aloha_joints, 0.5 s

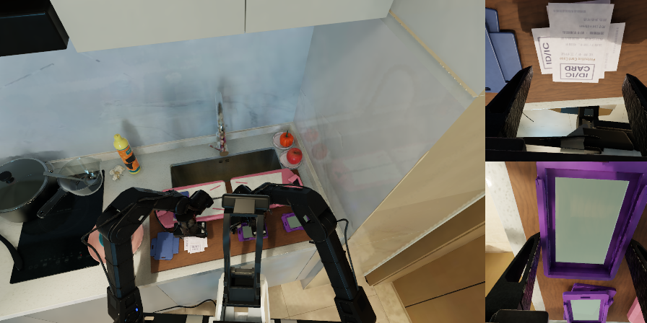R joints 50 122 -103 53 -18 -53, 298 -47 61, 0 0 -100, 98 18 -1, 66. L joints -36 97 -61 35 15 -39, 254 184 68, -1 -1 -100, 9 -100 0, 71. Camera -104 2 1071, 57 1 -82, 4 -100 1
[-0.635, 1.689, -1.069, 0.604, 0.254, -0.684, 0.77, 0.871, 2.137, -1.796, 0.929, -0.323, -0.927, 0.72]

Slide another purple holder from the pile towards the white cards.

[-0.635, 1.689, -1.069, 0.604, 0.254, -0.684, 0.75, 0.909, 2.193, -1.843, 0.918, -0.334, -0.933, 0.56]
